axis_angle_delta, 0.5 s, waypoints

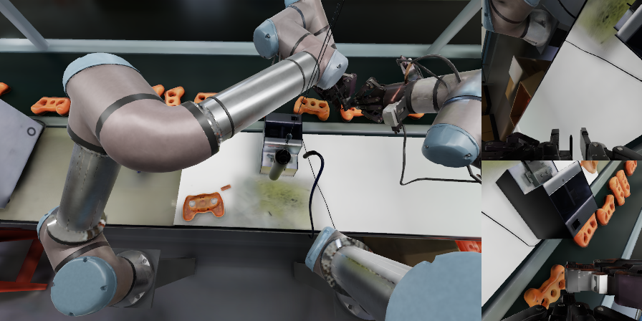R 505 -308 229, 47 47 -74, 53 52 67, 2. L 494 -279 228, -53 -52 -67, 47 47 -74, 26. Camera 78 -3 757, 40 3 -92, 4 -100 -2

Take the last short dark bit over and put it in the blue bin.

right position: 0.0 0.0 0.0; gripper: 0.0
left position: -0.2 -0.2 -0.4; rotation: 0.03 0.11 0.99 0.2; gripper: 0.0
